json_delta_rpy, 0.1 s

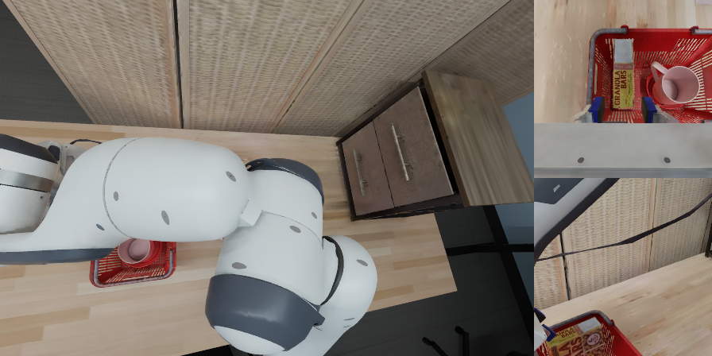R 302 457 215, 1 -53 -85, -100 -2 1, 48. Camera 150 251 868, 28 -31 -91, -9 -95 30

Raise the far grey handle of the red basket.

{"arm": {"position": {"x": 11.8, "y": -8.0, "z": 0.6}, "rotation": {"roll": 5.5, "pitch": -0.1, "yaw": -0.1}, "grip": 0.49}}
